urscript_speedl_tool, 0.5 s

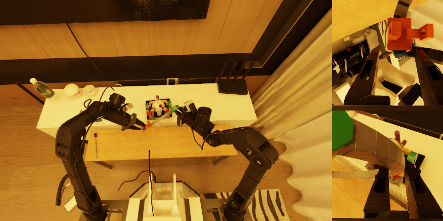R 50 738 378, -61 31 72, 79 17 59, 17. L -130 777 295, 74 66 -12, 67 -73 13, 42. Camera 982, 0 89 45, 100 0 0

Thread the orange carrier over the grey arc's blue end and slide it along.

speedl(in_tool([0.009, -0.028, -0.011, 0.17, 0.09, -0.15]), a=5) # right
rq_move(255) # right
speedl(in_tool([-0.107, 0.025, -0.026, 0.23, 0.12, -0.29]), a=5) # left
rq_move(180) # left
